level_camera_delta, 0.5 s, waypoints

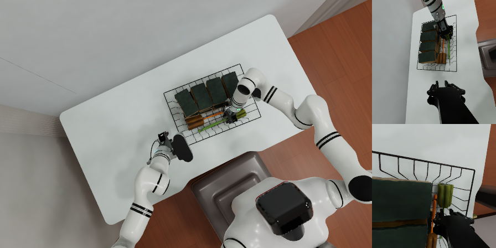R 183 1173 124, -10 96 -27, 45 -21 -87, 25. L -74 1024 30, 4 92 40, 42 34 -84, 26. Camera 1225, 0 100 8, 100 0 0

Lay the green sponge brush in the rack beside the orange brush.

R531396525500500500501 L500500500500500500501
